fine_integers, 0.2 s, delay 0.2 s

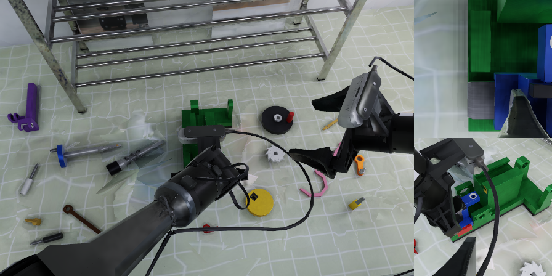R 334 -149 216, 49 65 -58, 81 -59 3, 100. L 334 23 55, 34 -2 -94, -8 -100 -1, 32. Camera 92 59 676, 47 -7 -88, -14 -99 0
33445,-14943,21643,-22047,-11422,-11629,10034,33383,2335,5516,30880,-1255,5354,3204

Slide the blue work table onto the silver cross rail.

33445,-14946,21643,-22039,-11437,-11648,10033,33387,2243,5484,30859,-1249,5353,4703
